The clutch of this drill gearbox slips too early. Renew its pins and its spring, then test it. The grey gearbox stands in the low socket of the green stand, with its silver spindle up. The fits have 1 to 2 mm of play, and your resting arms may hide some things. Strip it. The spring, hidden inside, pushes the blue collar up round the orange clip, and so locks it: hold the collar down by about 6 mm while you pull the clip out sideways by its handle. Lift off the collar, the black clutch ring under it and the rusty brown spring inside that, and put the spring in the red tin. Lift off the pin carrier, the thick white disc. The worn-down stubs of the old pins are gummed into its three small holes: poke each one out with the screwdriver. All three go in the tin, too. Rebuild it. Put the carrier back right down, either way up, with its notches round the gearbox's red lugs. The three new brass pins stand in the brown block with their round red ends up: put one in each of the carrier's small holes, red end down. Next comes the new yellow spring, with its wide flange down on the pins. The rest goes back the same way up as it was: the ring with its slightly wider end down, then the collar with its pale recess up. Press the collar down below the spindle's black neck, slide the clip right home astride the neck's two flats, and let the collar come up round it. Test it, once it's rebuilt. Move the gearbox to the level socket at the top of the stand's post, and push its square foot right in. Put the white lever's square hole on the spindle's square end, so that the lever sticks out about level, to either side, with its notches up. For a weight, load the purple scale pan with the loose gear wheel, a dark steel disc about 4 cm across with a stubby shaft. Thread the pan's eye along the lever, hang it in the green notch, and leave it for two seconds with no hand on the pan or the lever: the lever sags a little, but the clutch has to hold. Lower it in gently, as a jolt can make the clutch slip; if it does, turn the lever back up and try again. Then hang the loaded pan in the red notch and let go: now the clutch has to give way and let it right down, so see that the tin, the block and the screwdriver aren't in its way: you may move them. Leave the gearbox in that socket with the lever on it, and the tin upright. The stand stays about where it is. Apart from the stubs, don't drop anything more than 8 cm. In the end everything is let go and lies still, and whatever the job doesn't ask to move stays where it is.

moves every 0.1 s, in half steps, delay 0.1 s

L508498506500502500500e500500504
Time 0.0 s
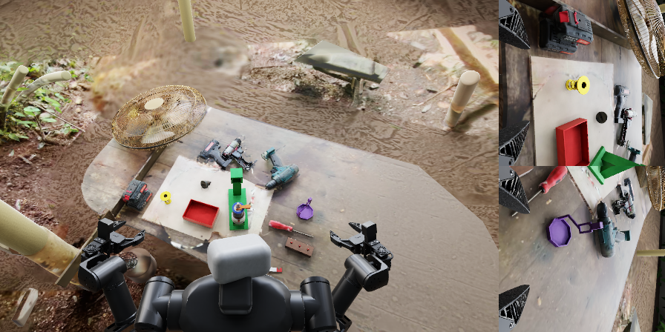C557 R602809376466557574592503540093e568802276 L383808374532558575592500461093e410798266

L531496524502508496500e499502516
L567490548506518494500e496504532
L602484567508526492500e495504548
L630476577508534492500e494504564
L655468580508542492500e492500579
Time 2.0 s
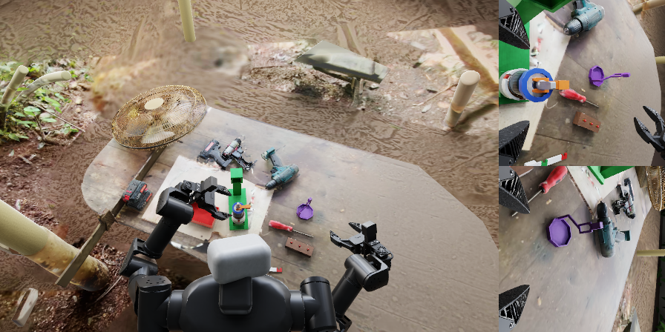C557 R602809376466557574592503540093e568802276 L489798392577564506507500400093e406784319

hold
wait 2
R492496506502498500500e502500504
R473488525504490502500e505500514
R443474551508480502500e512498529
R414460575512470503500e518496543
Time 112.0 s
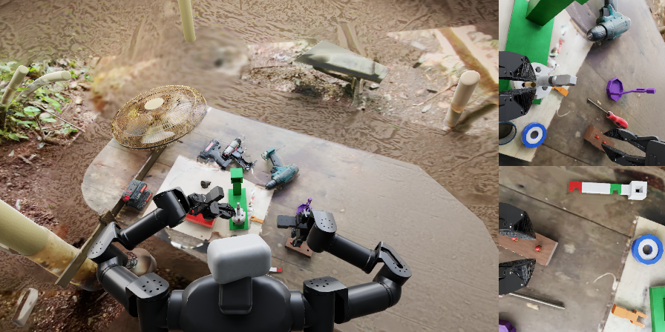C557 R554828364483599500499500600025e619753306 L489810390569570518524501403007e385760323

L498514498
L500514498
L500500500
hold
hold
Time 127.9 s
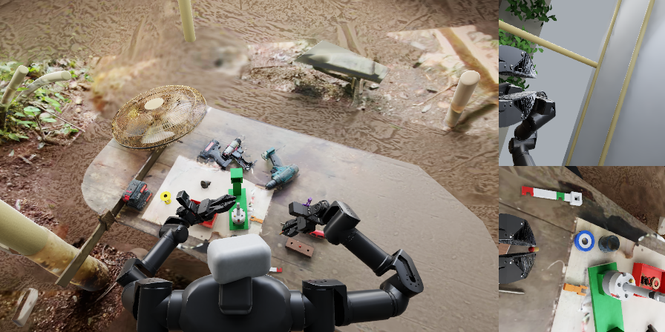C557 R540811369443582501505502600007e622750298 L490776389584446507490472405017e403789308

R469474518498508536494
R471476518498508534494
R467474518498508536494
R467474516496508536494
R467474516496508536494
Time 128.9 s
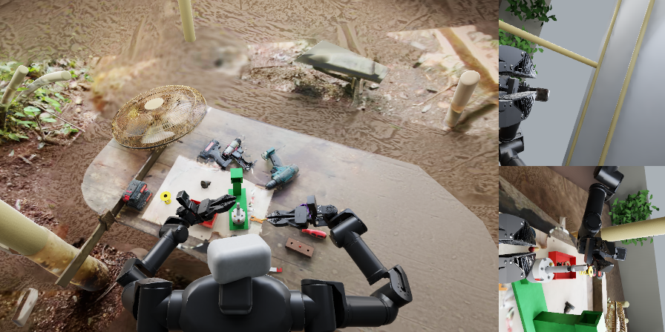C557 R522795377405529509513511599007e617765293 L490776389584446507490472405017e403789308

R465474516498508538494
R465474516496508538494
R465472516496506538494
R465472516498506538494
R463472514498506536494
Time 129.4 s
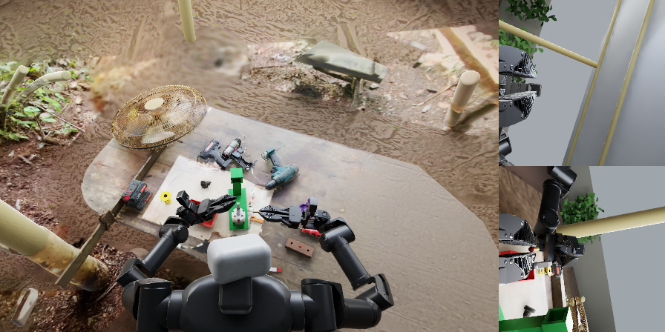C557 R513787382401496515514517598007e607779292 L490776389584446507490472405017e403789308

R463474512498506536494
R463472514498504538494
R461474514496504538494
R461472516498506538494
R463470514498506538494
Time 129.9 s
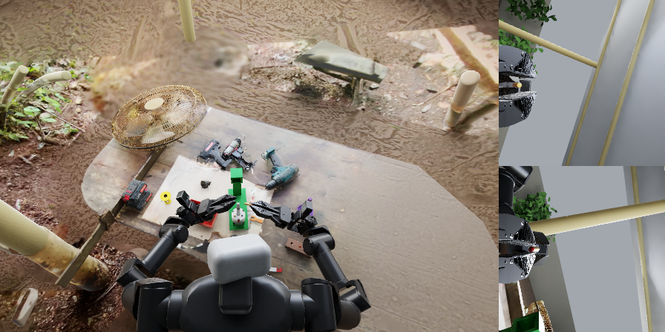C557 R504779386409464521513523597007e592791292 L490776389584446507490472405017e403789308

R463470514498506538494
R476482507499502522494
R488496501498500506494
hold
hold
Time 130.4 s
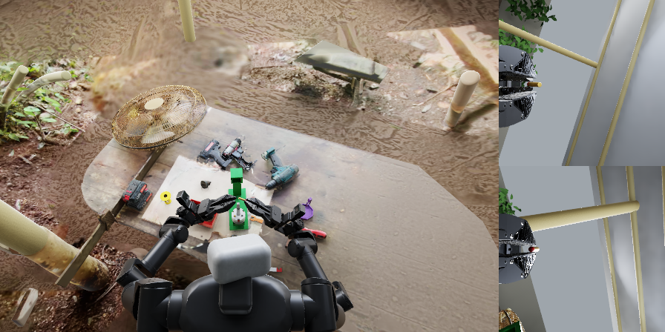C557 R499775388419447524512526596007e579798292 L490776389584446507490472405017e403789308

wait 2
L504498500
L508496500
L510496499
L510496499
L512498499
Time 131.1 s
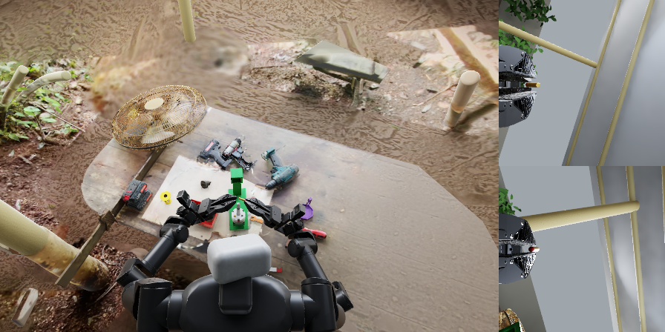C557 R499775388419447524512526596007e580798292 L491775389584446507490472404017e403789308

L512498499
L512496497
L512496497
L512496499
L514498499
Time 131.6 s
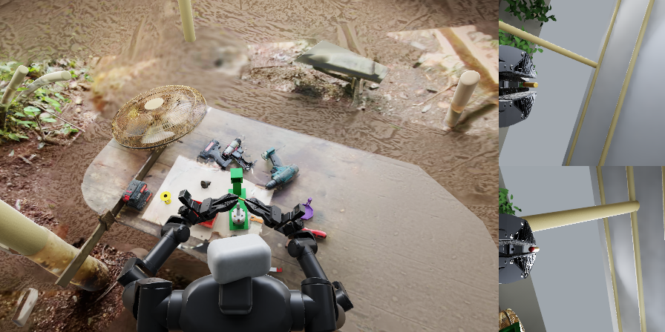C557 R499775388419447524512526596007e580798292 L493774389584446507490472404017e403789308

L514496499
L510498497
L506500498500500500482
L504502498500500500482
L504502498500500500488
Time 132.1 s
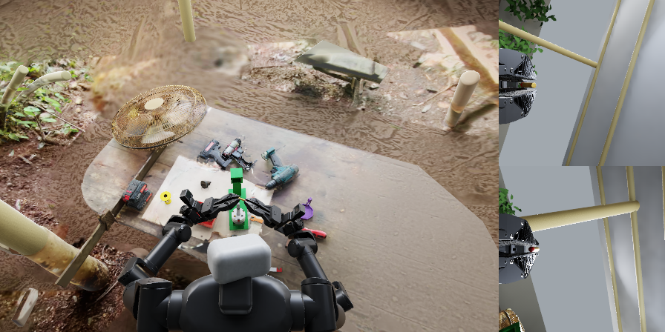C557 R499775388419447524512526596007e580798292 L494773389584446507490472404009e404790309

L504502500500500500494
L504502500500500500493
L504502498500500500493
L504502498
L504502500
L504502500
L504502498
L504502498
L502502500
L502502500
L504502498
L504502498
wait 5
R500500500500500500519
R500500500500500500519
R500500500500500500516
R500500502500500500506
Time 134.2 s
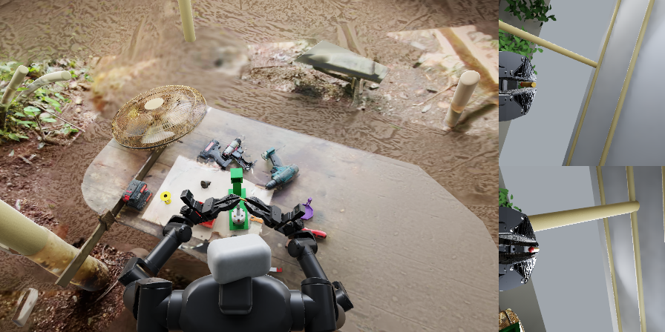C557 R499775388419447524512526596021e580798292 L495773389584446507490473404007e404790309

hold
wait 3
R504504500
R506504500
R508506500
R510506499
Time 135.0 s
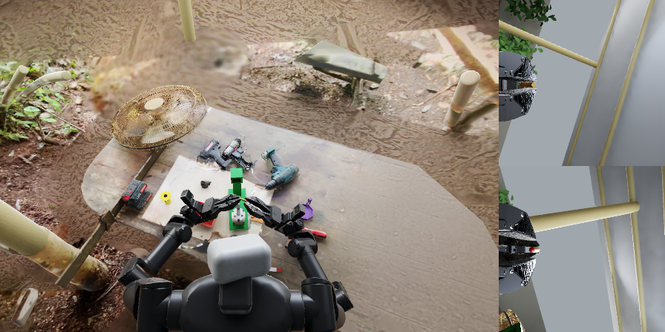C557 R499775388419447524511526596025e580798292 L495773389584446507490472404007e404790309

R512506499
R512504499
R512504499
R512506501
R512504501
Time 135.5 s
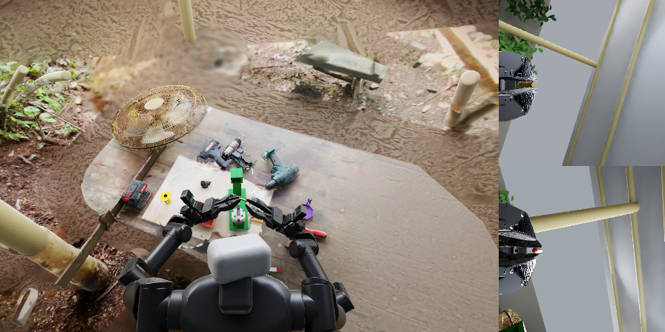C557 R501776387419447524511526596025e580798291 L495773389584446507490472404007e404790309

R508502502
R506500502
R504500502
R504500502
R504498502
R504498502
R504498502
R504498502
R504498502
R504498502
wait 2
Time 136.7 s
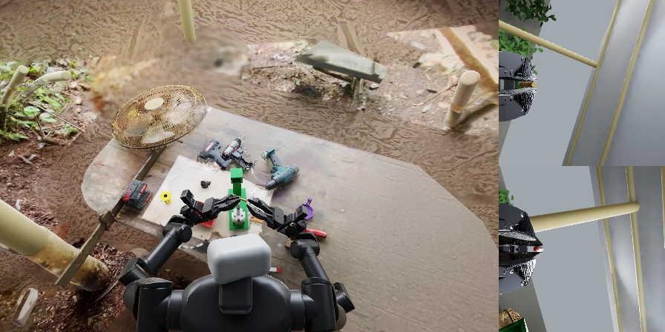C557 R502777387419447524511526596025e580797291 L495773389584446507490472404007e403789309

hold
L498500498504504504493e495492510
L494500494513512517493e480472529
L482500493524520533493e459442552
L456498498532524544493e443416565
L428502506533524552493e437398564
L401500517531520554493e439390549
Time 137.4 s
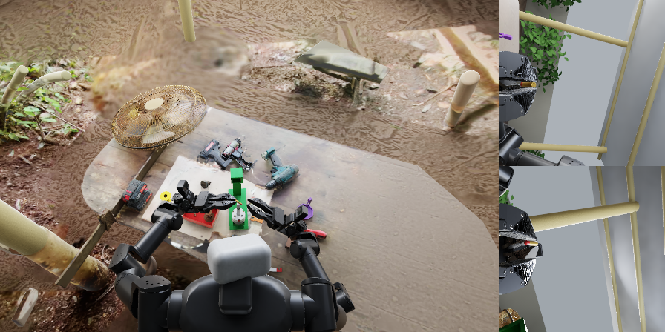C557 R502777387419447524511526596025e581797291 L489774387594469485479485403007e396778318

L389494522525514551493e444394533
L399490522518506541493e455414516
L431492514511502525493e472444506
L470496508505500512493e488476503
L494502502
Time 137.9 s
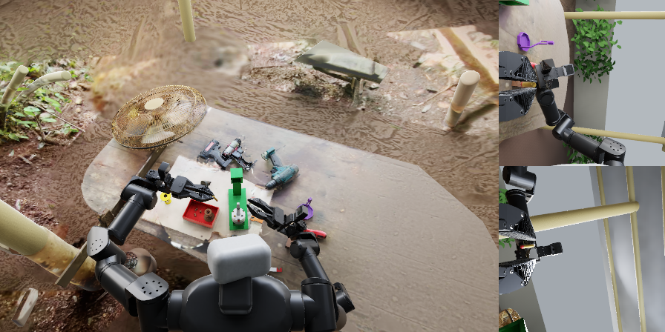C557 R502777387419447524512526596025e581797291 L467772390596504474474493404007e385758324

hold
hold
hold
L514516505502502506493e511502509
L547560513507508518493e536508534
L587608523516514533493e570510562
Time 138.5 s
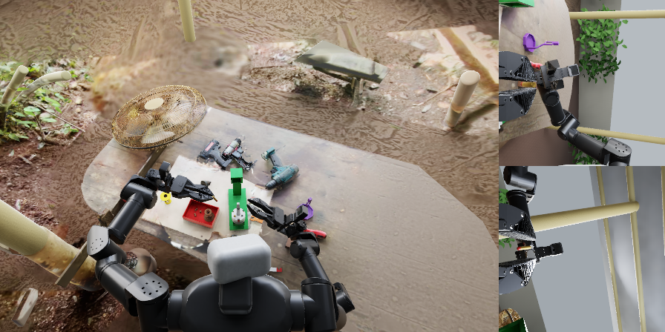C557 R502777387419447524512526596025e581797291 L469776391596509473473494404007e387757326

L611636524522520545493e592506575
L609632522527524549493e602498575
L587608517526524545493e596490563
L555566513518516529493e564490541
L522524507507506512493e529494516
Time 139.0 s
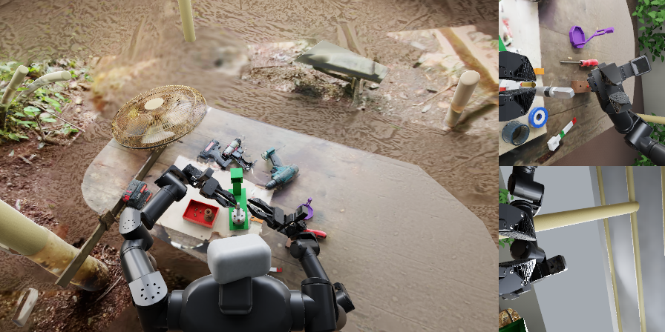C557 R502777387419447524512526596025e581797291 L491806396579549464458500409007e406758341

L504506504
hold
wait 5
L500504498502500502493
L500508498502500506493
L498508494500502506493
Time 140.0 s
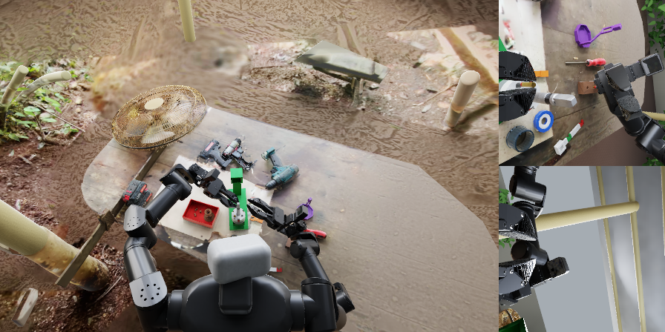C557 R502777387419447524512526596025e581797291 L493809397576554464457500410007e409757343

L500504496
L500504498
L500506498
L500508498
L500510498
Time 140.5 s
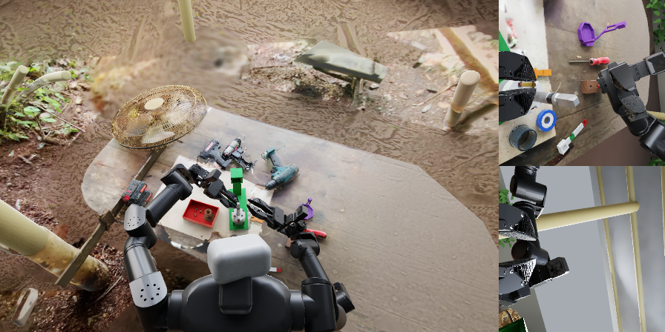C557 R502777387419447524512526596025e581797291 L492810397575555464457500410007e409757343

L500510496
L500510496
L500510496
L500510498
L500510498
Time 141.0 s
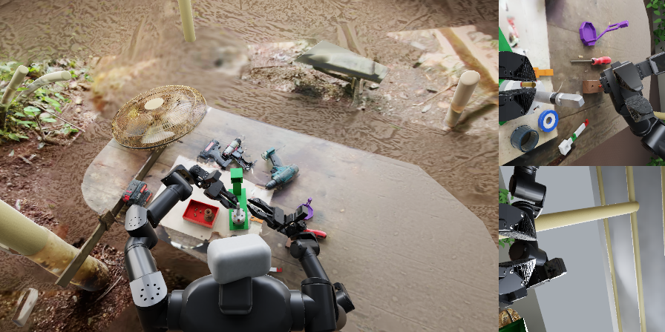C557 R502777387419447524512526596025e581797291 L492812397575555464457500410007e410758343

L500512496
L500512496
L500512498
L500512498
L500512496
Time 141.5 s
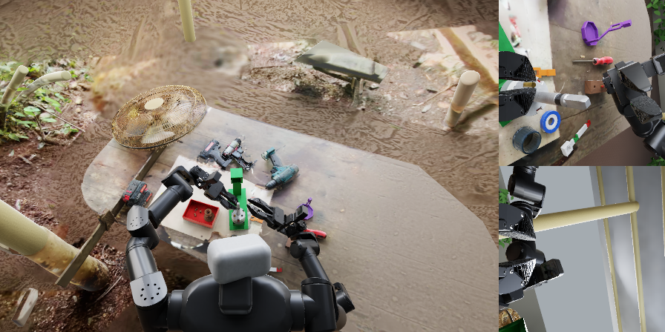C557 R502777387419447524512526596025e581797291 L492814397575555464457500410007e411759343

L500512496
L500510498
L500508498
L500504496
L500502496
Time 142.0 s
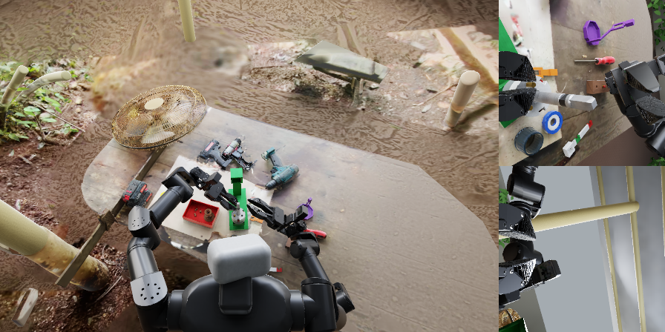C557 R502777387419447524512526596025e581797291 L492816397575555464457500410007e412759343

hold
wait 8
L500500500502500500514
L500500500502500500506
hold
hold
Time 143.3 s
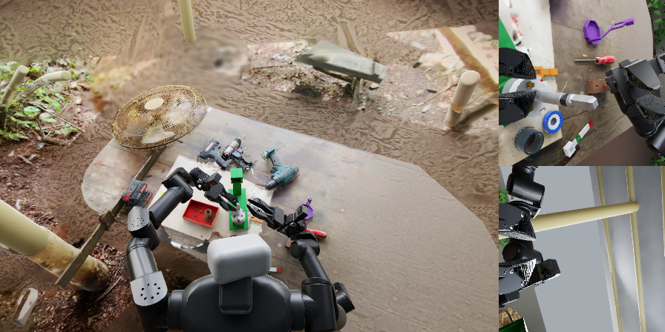C557 R502777387419447524512526596025e581797291 L492816396575555464456500410013e411759343

hold
hold
L482474509500500500512
L463448518500500500512
L471456520500498500509
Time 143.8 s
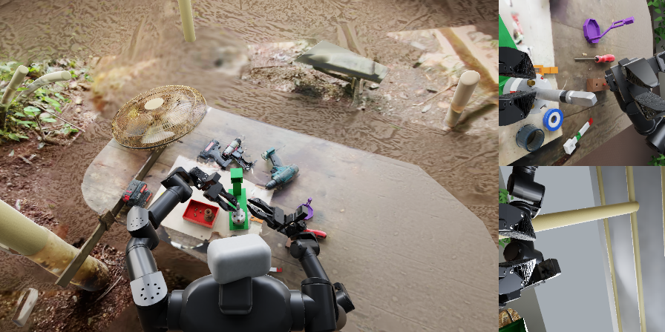C557 R502777387419447524512526596025e581797291 L490814397574556463456500410018e411759343

L491480513
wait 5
R496500498502498498500e500498506
R484498495506492494500e507494522
R469498492511484485500e516484541
R461502490517476475500e525474561
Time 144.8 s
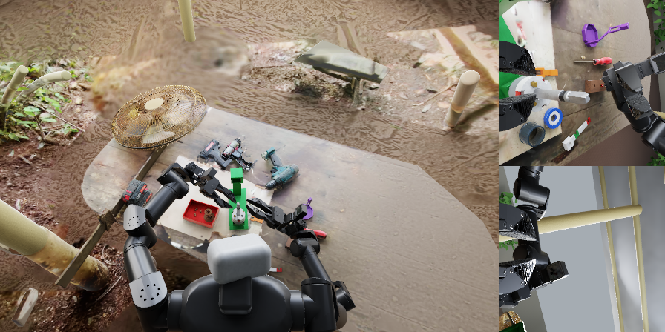C557 R500776387416449520509523597025e582796294 L488810399575556464457500410024e409756343

R463506490520472467500e532462574
R473512491524470459500e539448582
R488522497523470453500e543436586
R510530507523472449500e545424584
R535536518523476445500e546412578
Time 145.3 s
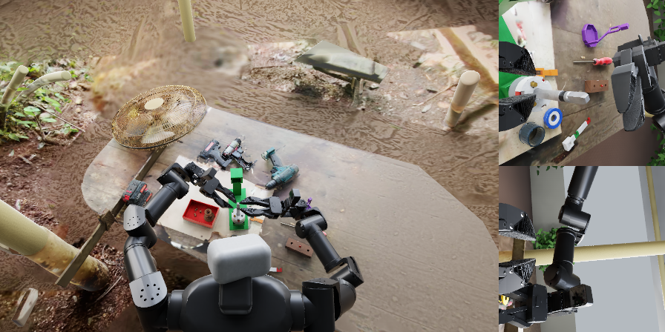C557 R494780384403480490488506599025e591784312 L488810399575556464457500410024e409756343

R564536533521482441500e548404565
R588528541519488441500e547400554
R607516548517494445500e544402540
R619508552513500449500e541406526
R623498549509504453500e537414514
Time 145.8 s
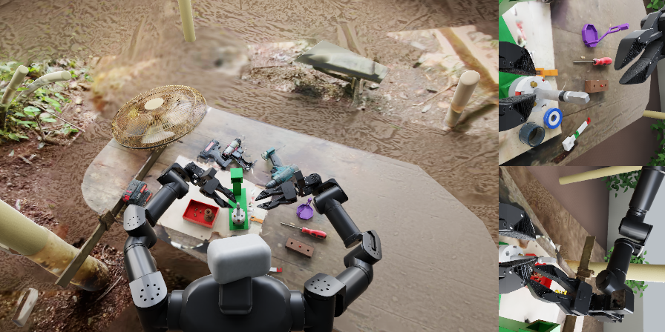C557 R514788392407531478477499597025e602762325 L488809399575556464457500410024e409756343

R619490544508506460500e530426506
R602484534506508470500e524440501
R577486524505508478500e520456497
R549492513501504486500e510474497
R518498505e502488502
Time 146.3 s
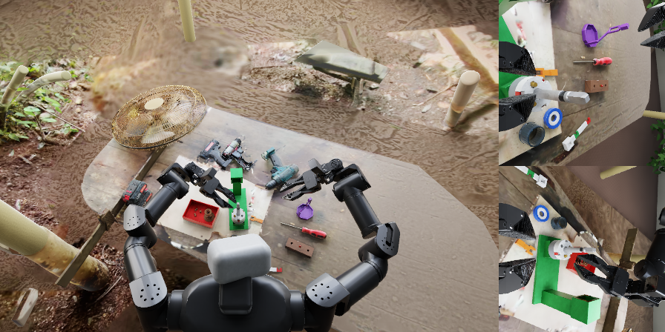C557 R539785400419556485481499598025e609746326 L488809399575556464457500410024e409756343

R504502502
hold
hold
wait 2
L500472500500494502500
L500446500500486504500
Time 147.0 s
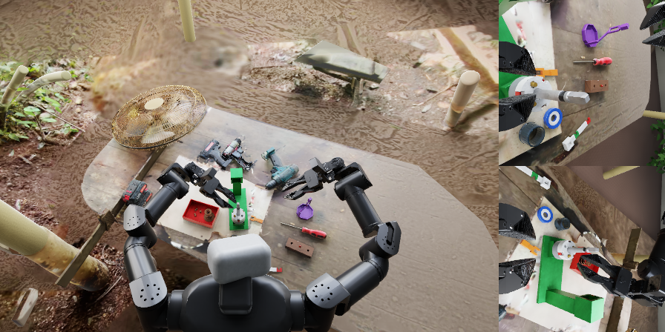C557 R540785401420558485481500598025e609745327 L488809399575556464458499409024e408755343

L498410500504480504500
L498394498504476506500
L498382498504476506500
L500382498504476506500
L498384500506476506500
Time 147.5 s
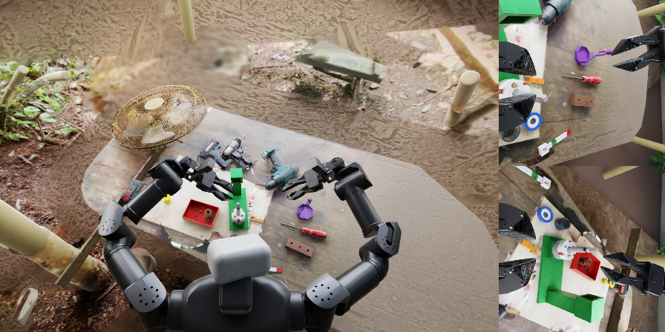C557 R540785401420558485481500598025e609745327 L488786399578559481478498403024e394744338

L498384500506476508500
L498382500504474508500
L502380500504474506500
L500426500504486504500
L500474500
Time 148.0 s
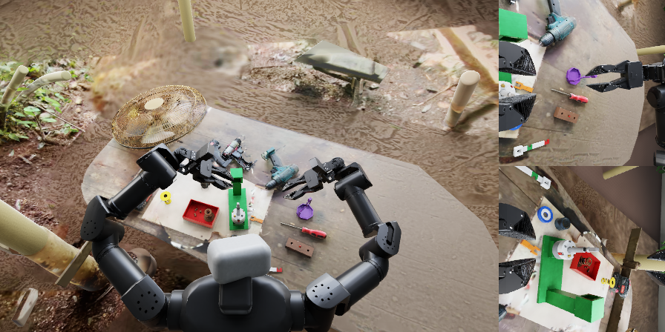C557 R540785401420558485481500598025e609745327 L488759399577564499500499400024e389731336

hold
L500504500
L500504500
L500504500
L498504500
L498504500
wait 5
L508510502e502506502
L530536502e513516509
L560574501500500502500e529530522
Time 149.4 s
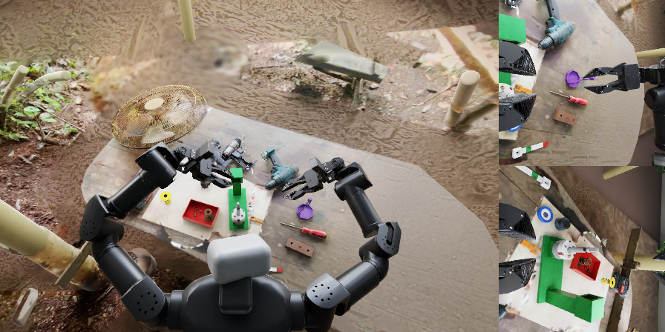C557 R540785401420558485481500598025e609745327 L489758400576564501501500400024e390731337

L590610493496502504500e546544532
L615636480496502504500e560556537
L632654465e570568534
L643662440496504502500e580578528
L650660416494504502500e587584521
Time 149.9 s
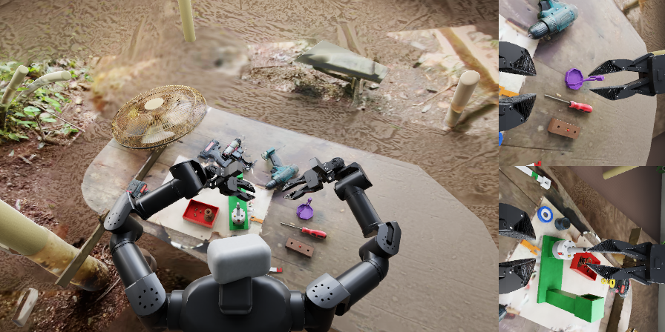C557 R540785401420558485481500598025e609745327 L514788398575566502502501400024e402743343

L651650400e591586511
L644632384498504498500e588582499
L634610378498504496500e584576491
L618588381498504496500e575566486
L596564395498502496500e565554482
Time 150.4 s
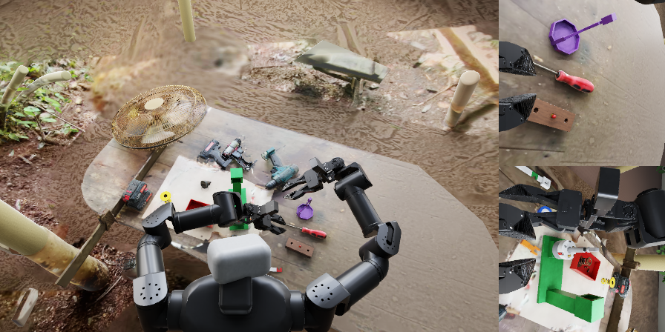C557 R540785401420558485481500598025e609745327 L549821374575566501501500400024e423762345

L572542418500502496500e547540483
L543522448e529524488
L519508479e512510495
L506502498
hold
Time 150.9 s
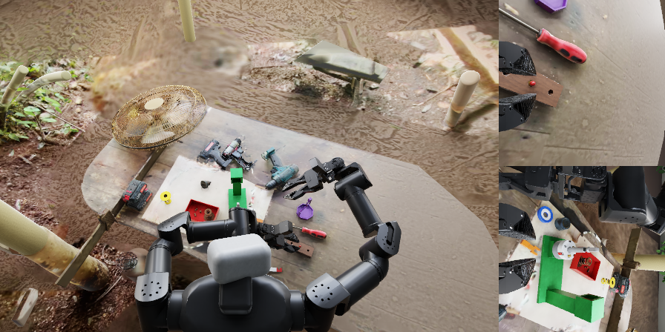C557 R540785401420558485481500598025e609745327 L561828359577564500500500400024e432770342

hold
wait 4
L502504500
L504508500
L506508498
L506508498
